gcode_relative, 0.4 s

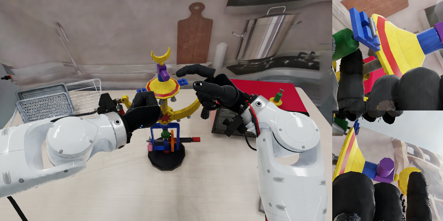R 417 -50 440, -27 82 50, -90 -40 18, 52, tips -23 -121 197, -14 -193 196, -4 -127 90, 6 -125 86, 10 -127 69. L 480 63 337, 93 24 -28, 25 -97 1, 13, tips -17 146 187, -15 162 177, -11 134 94, -1 132 80, 10 126 67. Camera 95 -10 697, 69 2 -72, 0 -100 -3

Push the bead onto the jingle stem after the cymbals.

T1 G91 G1 X0.0 Y0.0 Z0.0 A0.0 B0.0 C0.0 S53.3
T2 G91 G1 X-0.4 Y0.0 Z-1.3 A0.3 B0.2 C0.0 S26.9
T2 M100 (thumb) -6.2 -5.4 2.1
T2 M100 (index) -3.6 5.8 3.4
